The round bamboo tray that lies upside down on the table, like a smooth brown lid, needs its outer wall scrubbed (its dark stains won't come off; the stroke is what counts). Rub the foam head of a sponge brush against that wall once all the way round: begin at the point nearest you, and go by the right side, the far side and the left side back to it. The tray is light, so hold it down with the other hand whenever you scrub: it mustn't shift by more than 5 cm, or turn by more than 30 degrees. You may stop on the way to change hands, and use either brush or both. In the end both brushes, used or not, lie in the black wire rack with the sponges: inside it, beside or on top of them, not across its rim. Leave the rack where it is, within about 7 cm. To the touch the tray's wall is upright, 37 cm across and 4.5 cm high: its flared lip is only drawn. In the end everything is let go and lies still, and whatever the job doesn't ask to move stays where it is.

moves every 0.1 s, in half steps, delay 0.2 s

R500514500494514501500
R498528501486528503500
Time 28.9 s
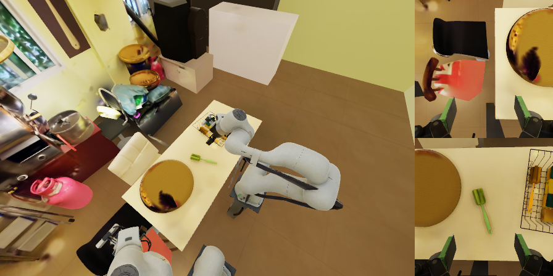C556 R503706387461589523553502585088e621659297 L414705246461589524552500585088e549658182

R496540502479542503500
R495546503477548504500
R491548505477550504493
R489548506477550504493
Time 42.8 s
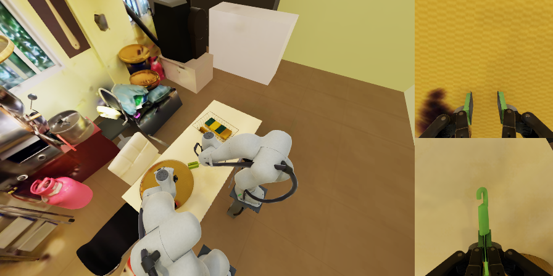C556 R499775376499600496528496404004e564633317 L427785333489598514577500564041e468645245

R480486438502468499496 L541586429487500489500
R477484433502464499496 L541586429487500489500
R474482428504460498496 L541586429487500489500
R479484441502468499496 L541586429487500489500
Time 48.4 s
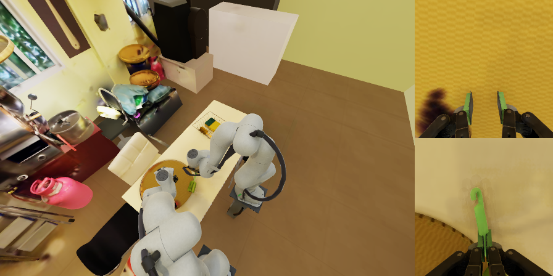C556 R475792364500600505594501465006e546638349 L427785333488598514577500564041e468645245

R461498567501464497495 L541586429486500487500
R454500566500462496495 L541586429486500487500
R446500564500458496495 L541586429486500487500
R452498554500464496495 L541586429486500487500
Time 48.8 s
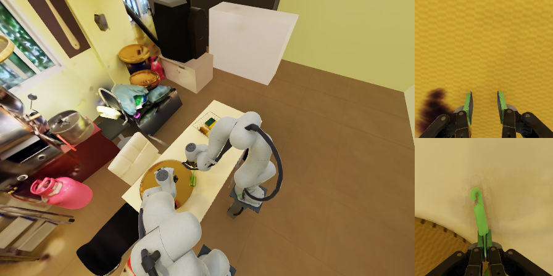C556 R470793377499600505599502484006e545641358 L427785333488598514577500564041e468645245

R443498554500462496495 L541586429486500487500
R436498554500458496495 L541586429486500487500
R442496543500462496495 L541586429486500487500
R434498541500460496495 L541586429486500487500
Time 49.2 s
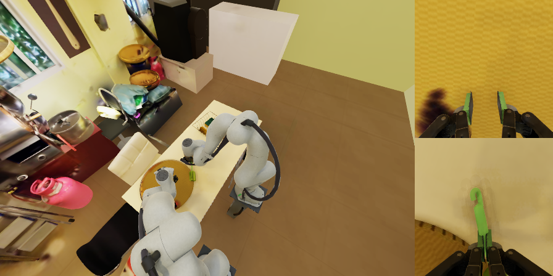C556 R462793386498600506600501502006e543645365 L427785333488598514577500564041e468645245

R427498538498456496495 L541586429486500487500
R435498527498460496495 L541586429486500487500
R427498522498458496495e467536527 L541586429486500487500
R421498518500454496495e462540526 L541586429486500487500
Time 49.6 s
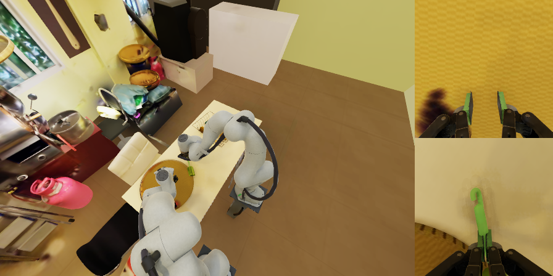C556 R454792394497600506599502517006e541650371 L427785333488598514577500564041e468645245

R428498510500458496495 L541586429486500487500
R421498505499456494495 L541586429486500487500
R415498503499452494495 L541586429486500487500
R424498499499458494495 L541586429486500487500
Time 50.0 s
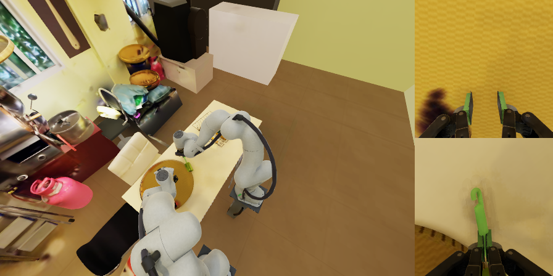C556 R443792401495600505593502535005e537656377 L427785333488598514577500564041e468645245

R416498493499456494496 L541586429486500487500
R409498488499452494496 L541586429486500487500
R417496482500456496496 L541586429486500487500
R410494477498454496496 L541586429486500487500
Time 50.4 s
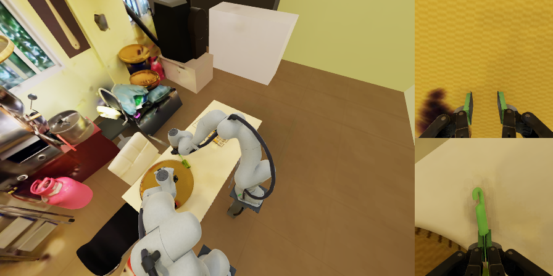C556 R434793405495600505587501550005e533662380 L427785333488598514577500564041e468645245

R403492473498452496496 L541586429486500487500
R416490471498456496496e451540495 L541586429486500487500
R407490464499454498497e449542489 L541586429486500487500
R403488460500450500497 L541586429486500487500
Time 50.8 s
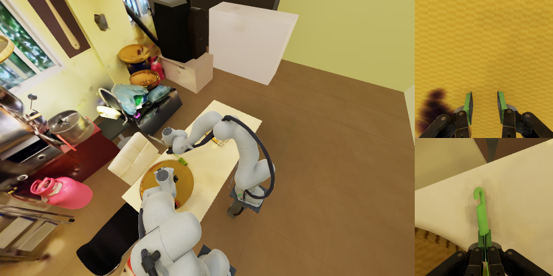C556 R423793408494600506576501565004e527668382 L427785333488598514577500564041e468645245

R418490458500458500497 L541586429486500487500
R411490455503456501497 L541586429486500487500
R407492451504452503497 L541586429486500487500
R417492450503456501497 L541586429486500487500
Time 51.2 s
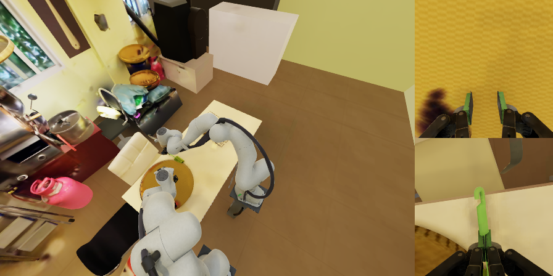C556 R411792407491599506563501577004e521675382 L427785333488598514577500564041e468645245

R413492441503454501497 L541586429486500487500
R408492436504450503497 L541586429486500487500
R421490439501458502497 L541586429486500487500
R416490430501456502497 L541586429486500487500
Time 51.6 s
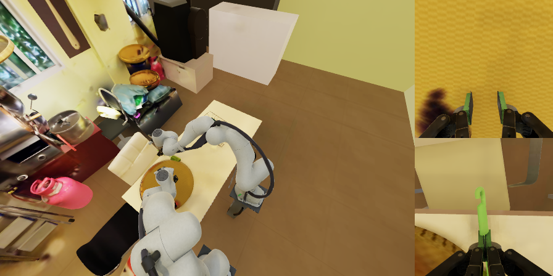C556 R401793405487599507548500587004e516681381 L427785333488598514577500564041e468645245

R413490425502452504497 L541586429486500487500
R426488427501456502497 L541586429486500487500
R422490420504454503497 L541586429486500487500
R418490413504450503498 L541586429486500487500
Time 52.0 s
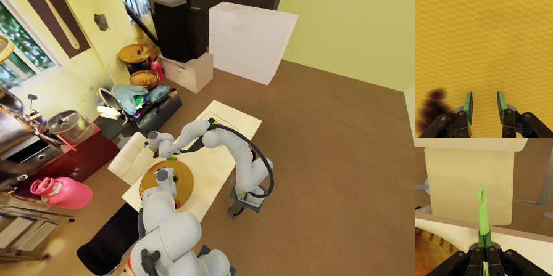C556 R390793402483598508532498595003e511686379 L427785333488598514577500564041e468645245

R430488418501456502498 L541586429486500487500
R429488411502456504498 L541586429486500487500
R430486411502458504498e463530457 L541586429486500487500
R432486410502458504498e463528457 L541586429486500487500
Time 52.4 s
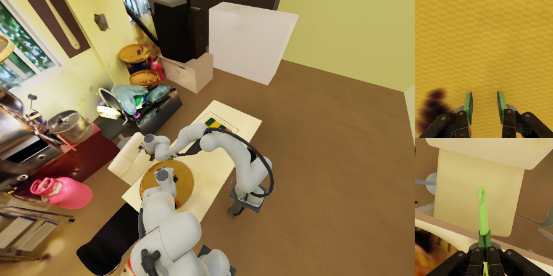C556 R380793396478597508514495599003e506692375 L427785333488598514577500564041e468645245

R447486420501466502498 L541586429486500487500
R453486423501470502498 L541586429486500487500
R460486428500472500498 L541586429486500487500
R463486429500472500498 L541586429486500487500
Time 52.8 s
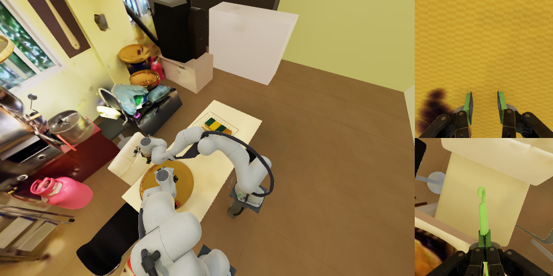C556 R374793391476597508502492600003e503696372 L427785333488598514577500564041e468645245

R466486430500474500498 L541586429486500487500
R470486432500474500498 L541586429486500487500
R471486434498476501498 L541586429486500487500
R472484436498476501498 L541586429486500487500
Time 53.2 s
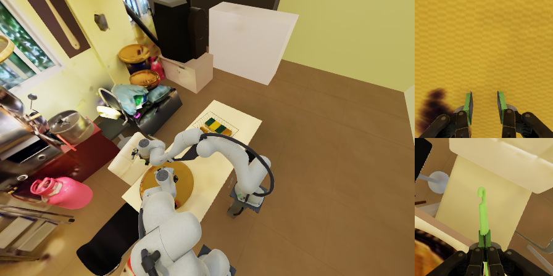C556 R370793387474596508495491599003e501698370 L427785333488598514577500564041e468645245

R472484436498478501498 L541586429486500487500
R473484435498478501498 L541586429486500487500
R475484438498480501498 L541586429486500487500
R480482443498482501498 L541586429486500487500
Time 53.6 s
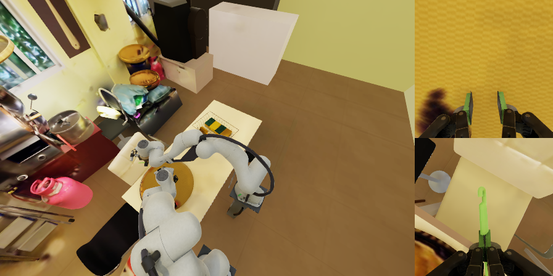C556 R368793385473596507490490599003e500699369 L427785333488598514577500564041e468645245

R482482446497484499498 L541586429486500487500
R484482447497484499498 L541586429486500487500
R484482447497484499498 L541586429486500487500
R486482446497486499498 L541586429486500487500
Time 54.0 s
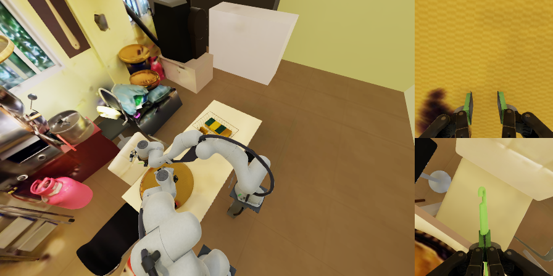C556 R368794385473596507489489599003e499700368 L427785333488598514577500564041e468645245

R487484452497488499498 L541586429486500487500
R494488464497494499498 L541586429486500487500
R499492478 L541586429486500487500
R502496487 L541586429486500487500
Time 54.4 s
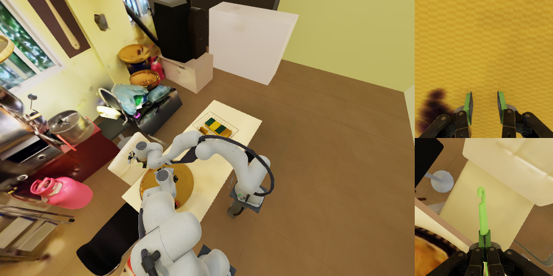C556 R365792380472596506483489598003e499700367 L427785333488598514577500564041e468645245

R503498494 L541586429486500487500
R504498495 L541586429486500487500
R504498495 L541586429486500487500
R505500497 L541586429486500487500
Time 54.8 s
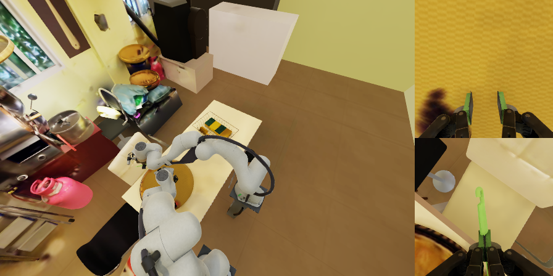C556 R365791378472596505481489598003e499700367 L427785333488598514577500564041e468645245

R512502505496494497498 L541586429486500487500
R518506513495486496498 L541586429486500487500
R525510521495478496498 L541586429486500487500
R530514529495472496498 L541586429486500487500
R524514528496478497498 L541586429486500487500
R518514520497484499498 L541586429486500487500
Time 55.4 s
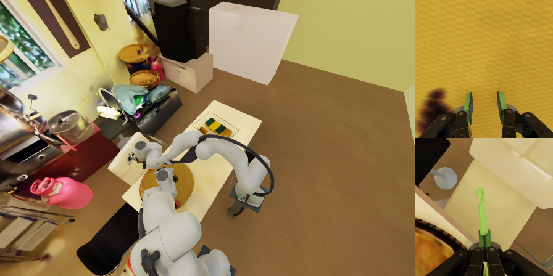C556 R366791379473596503476491597003e499700368 L427785333488598514577500564041e468645245

R513510511497490499526 L541586429486500487500
R511508508498492501526 L541586429486500487500
R509506509498492501526 L541586429486500487500
R510506510500492500514 L541586429486500487500
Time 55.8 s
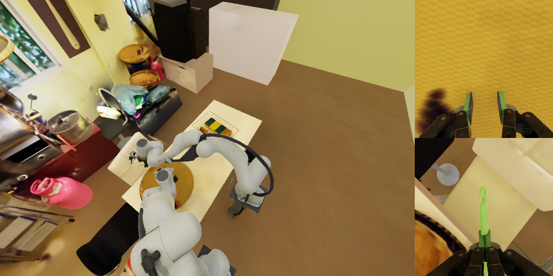C556 R368792381474597500471492595008e500701370 L427785333488598514577500564041e468645245

R508506511 L541586429486500487500
R507506508 L541586429486500487500
R504502503 L541586429486500487500
R500500500 L541586429486500487500
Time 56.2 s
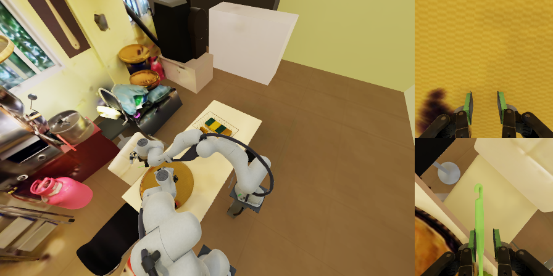C556 R369793382475597499468493594028e500701370 L427785333488598514577500564041e468645245

L541586429486500487500
R497496499 L541586429486500487500
R498496501 L541586429486500487500
L541586429486500487500
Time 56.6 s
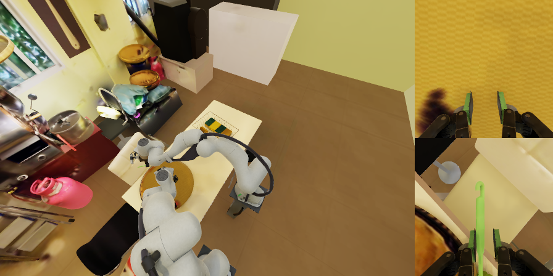C556 R369793382474597499467493594028e501701371 L427785333488598514577500564041e468645245

R513470499500504500500 L541586429486500487500
R527444494499506498500 L541586429486500487500
R536428494499508498500 L541586429486500487500
R544430489493522495500 L541586429486500487500
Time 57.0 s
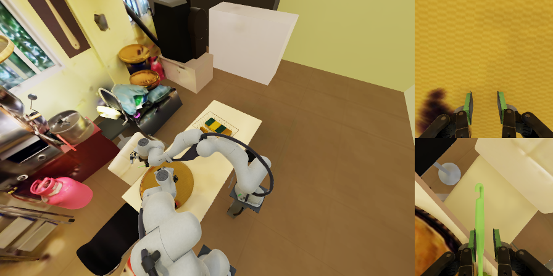C556 R369792381474596498467493594028e501699371 L427785333488598514577500564041e468645245

R549442485487534493500 L541586429486500487500
R555458479484544491500 L541586429486500487500
R555468475482548487500 L541586429486500487500
R550476475483546489500 L531564449486500487500
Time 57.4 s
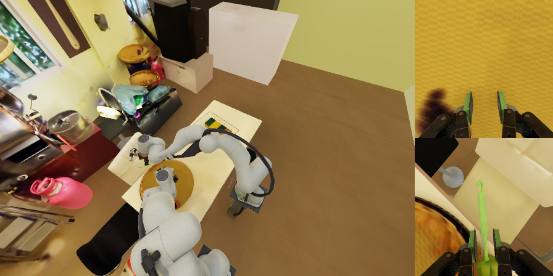C556 R373783380474596496477498597028e505691374 L427785333488598514577500564041e468645245

R545480478485540490500 L520540466486500487500
R541482480488538491500e520452496 L511520483486500487500
R533484484492528493500e515460494 L508516486487500489500
R532484487492530493500 L504486495491506491500
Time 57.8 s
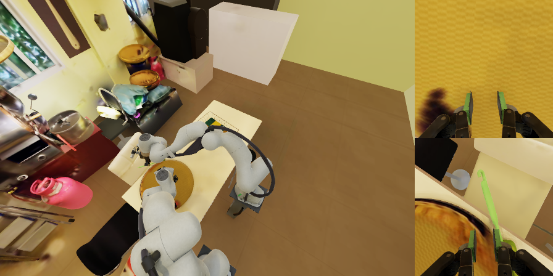C556 R378780376476597492498508600028e508685375 L427785332489599513576500564041e468645245

R533484489492532493500 L499458503496514493500
R533486489492534493500 L497438506499518494500
R536486487492538493505 L470432499501528497500
R539486483490542494505 L447430486503536501500
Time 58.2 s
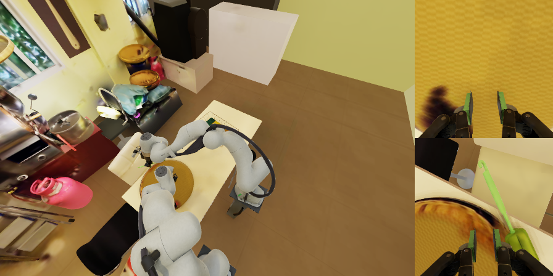C556 R382779373478597488511515598028e510681375 L427784333491599508578502563041e468645245

R533486486493536495505 L448444481503534501500
R536486487492536493500 L439460476503536501500
R538484486491538491500 L433472478503540501500
R532484487491534491500 L442480482503536501500
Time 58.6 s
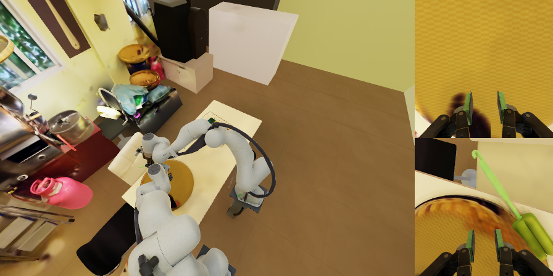C556 R387779370479597485528521594033e513677375 L418776333491599509587503550041e467644242

R533482484492536490500 L434484484503538501495
R533482482492538489500 L430490488503540501495
R530482484492534490500 L437494494504536498495
R530482484492536490500 L432498496504538498500
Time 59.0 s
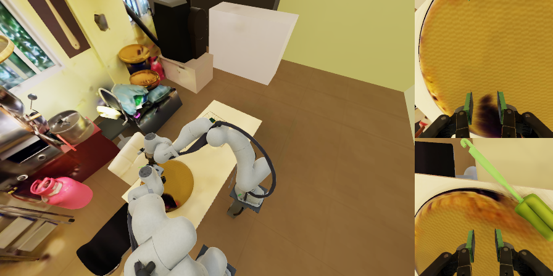C556 R391778367481596482544525586033e515674375 L407773329489599511594507533038e464644240

R533482484490538490500 L426500498504542498500
R529482486492534490500 L434500500505538497500
R531480485492536490500e517462481 L429500500504538500500
R531480481490538490500 L425500500504540500500
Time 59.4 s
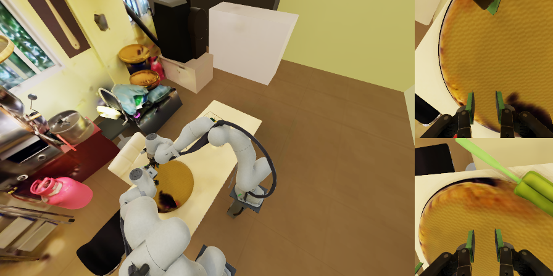C556 R396778364483596479559527576033e517670375 L395772327489599512598509515035e460646239

R527480483492534490500 L435498502504538500500
R531482485494536489500 L428498501504540500494
R531482485492538490500 L422498499504542503494
R527482487495534491500 L430498502505538502495
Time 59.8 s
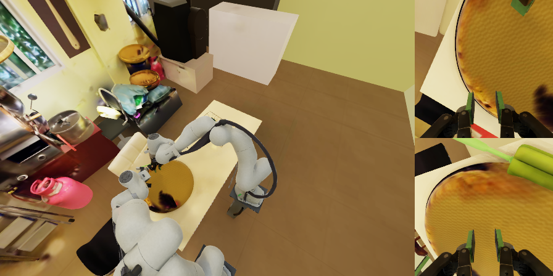C556 R400777360484595474574529561033e520667374 L381772325489598515599512495035e453649238

R529480486494536489500 L425500505504538503500
R530478484493538488500 L421500509504542503500
R526478486494534489500 L427500513504538503500
R529478482495534487505 L429504532505540504500
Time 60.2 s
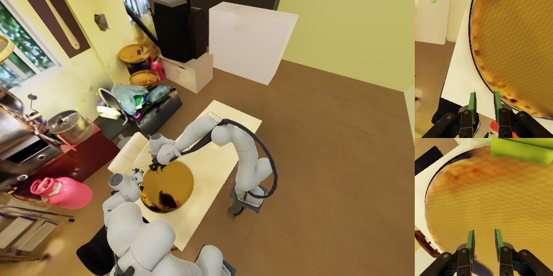C556 R405776357485595471585527546033e522663372 L370772324489598517596514477029e447653237

R531478481494538485505 L430508552503544505500
R524478482495534487505 L443508554503540505500
R527478483495534487500 L463512573505540504500
R528476480494536485500 L482514588504544507500
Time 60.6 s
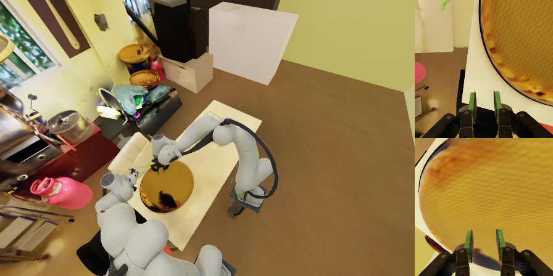C556 R409776355487594469592523532038e524661371 L361772327490598519591517462029e442658238

R525478484495532487500 L493514584503540505500
R526476481495534487500e516464466 L511514590502542508500
R528476480494536485500e517464465 L519512592503544510500
R525476484497532486500 L519510581502540508500
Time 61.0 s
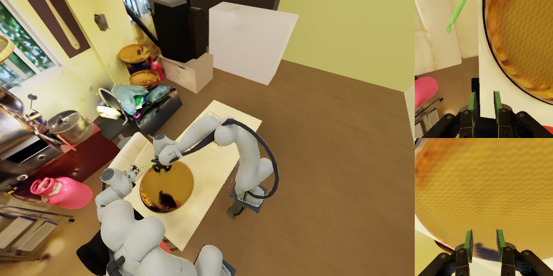C556 R413775352489593466597518516038e525658369 L358774337490597521582520446029e437666241

R526478486497532486500 L523510583503540510500
R527478483497536486500 L525510587503542510500
R524478485498532488500 L522510577502538508500
R525478484497534486500 L523510583503540510500
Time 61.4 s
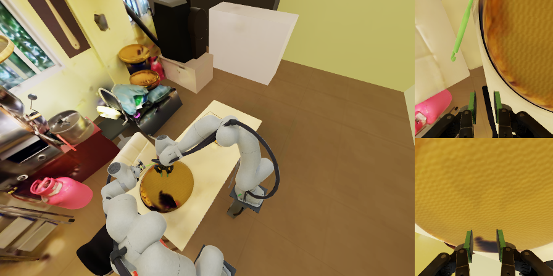C556 R417774348490592462599511499038e527655367 L361776349489597523569524432029e436671247

R524478485497534486500 L522512581503540510500
R522478486498532488500 L522510577502540508500
R513478491500522491500 L514506559503530505500
R504478495503514496500 L511504549503526505500
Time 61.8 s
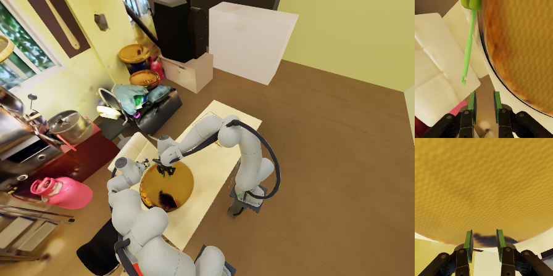C556 R422774345491591459598501481038e529652365 L366778361489596525553527420029e436676252

R497478499504508498500 L508502544503524505500
R493480499504506500500 L511502540502522504500
R492480498 L511502540504522503500
R492480498 L510500535504520503500
